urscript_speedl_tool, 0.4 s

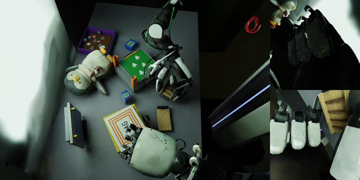R 129 629 307, -13 97 -22, -83 1 55, 49, tips 40 109 70, 45 35 76, 24 75 5, 38 73 -10, 51 70 -25. L 26 490 97, -6 67 74, -93 -31 20, 36, tips 34 -100 76, 37 -38 78, 22 -73 12, 37 -72 -1, 51 -71 -14. Camera 678, 0 89 46, 100 0 0

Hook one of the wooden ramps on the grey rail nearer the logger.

speedl(in_tool([0.003, 0.002, -0.006, -0.01, 0.00, 0.01]), a=5) # right
rq_move(255) # right
set_thumb([0.000, 0.000, 0.000]) # right
set_index([0.000, 0.000, 0.000]) # right
set_middle([0.000, 0.000, 0.000]) # right
set_ring([0.000, 0.000, 0.000]) # right
set_little([0.000, 0.000, 0.000]) # right
speedl(in_tool([0.000, 0.000, 0.000, 0.00, 0.00, 0.00]), a=5) # left
rq_move(148) # left
set_thumb([0.000, 0.000, 0.000]) # left
set_index([0.000, 0.000, 0.000]) # left
set_middle([0.000, 0.000, 0.000]) # left
set_ring([0.000, 0.000, 0.000]) # left
set_little([0.000, 0.000, 0.000]) # left
